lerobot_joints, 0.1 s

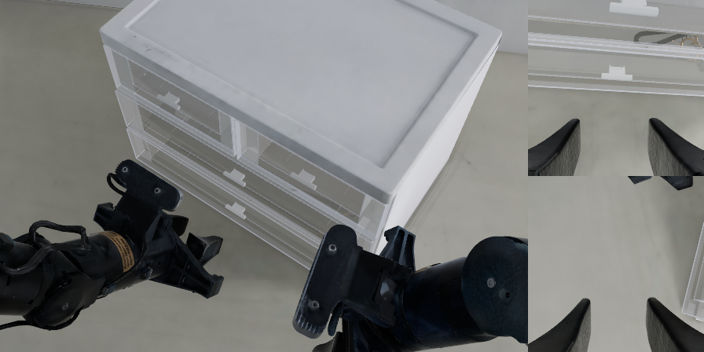R joints 31 77 -45 29 45 -68, 202 -83 156, 10 47 -88, 99 -16 2, 35. L joints -37 102 -33 -1 -22 -8, 319 76 68, 61 -41 -68, -44 -89 13, 43. Camera 9 -50 710, 53 8 -84, 15 -99 0
{"right_j1.pos": 31.3, "right_j2.pos": 76.9, "right_j3.pos": -45.0, "right_j4.pos": 29.2, "right_j5.pos": 45.2, "right_j6.pos": -67.8, "right_grip.pos": 36, "left_j1.pos": -37.5, "left_j2.pos": 101.7, "left_j3.pos": -33.0, "left_j4.pos": -1.4, "left_j5.pos": -21.9, "left_j6.pos": -7.8, "left_grip.pos": 44}

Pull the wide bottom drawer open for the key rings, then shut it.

{"done": true}
